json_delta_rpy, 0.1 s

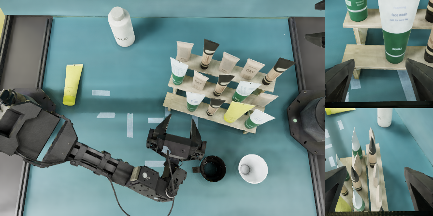R 90 -254 404, 33 80 -50, 92 -39 0, 62. L -19 -32 104, 92 -19 -33, -21 -98 -2, 57. Camera -173 -2 778, 27 3 -96, 2 -100 -3

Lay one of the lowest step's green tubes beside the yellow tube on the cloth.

{"left": {"position": {"x": -0.2, "y": -4.7, "z": -0.7}, "rotation": {"roll": 0.1, "pitch": -1.2, "yaw": -0.2}, "grip": 0.90}}
